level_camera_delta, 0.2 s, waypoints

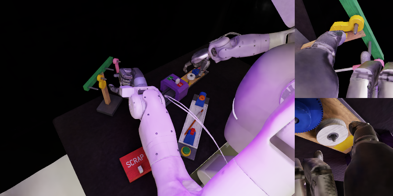R 268 662 783, -13 98 -12, 69 0 -73, 61, tips -63 -59 200, -60 -130 200, -28 -77 100, -9 -79 93, 10 -87 83. L -141 464 509, -94 7 34, 32 -24 92, 38, tips -52 72 198, -50 119 198, -23 75 103, -3 77 97, 16 85 87. Camera 703, 0 75 66, 100 1 0

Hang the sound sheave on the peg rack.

R500515499500500500460t503491499i504509499l500500500 L500500500500501499503t501501500i500499500l500500500
